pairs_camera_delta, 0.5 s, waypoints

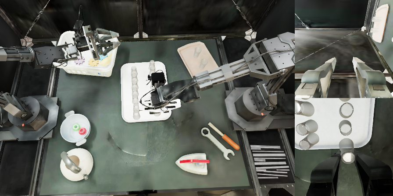R 42 48 799, -3 25 97, 100 -7 5, 25. L -116 -222 743, 93 -33 15, 0 41 91, 46. Camera 842, 0 -41 -91

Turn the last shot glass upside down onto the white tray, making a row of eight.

R: position x=+0 y=+14 z=+29 rotation rx=+0.1 ry=+0.0 rz=-0.2 grip=-5 | L: position x=+0 y=+0 z=+0 rotation rx=+0.0 ry=+0.0 rz=+0.1 grip=+1
